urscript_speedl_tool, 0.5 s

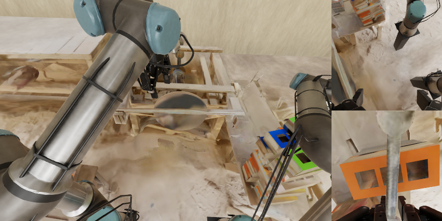R 736 694 470, -13 94 -31, 92 0 -38, 24. L -9 363 434, 21 97 -14, -46 -2 -89, 88. Camera 896, 1 73 68, 100 -1 0

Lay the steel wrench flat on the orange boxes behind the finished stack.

speedl(in_tool([0.006, 0.001, 0.020, 0.00, 0.00, 0.00]), a=5) # right
rq_move(241) # right
speedl(in_tool([0.000, 0.000, 0.000, 0.00, 0.00, 0.00]), a=5) # left
rq_move(0) # left
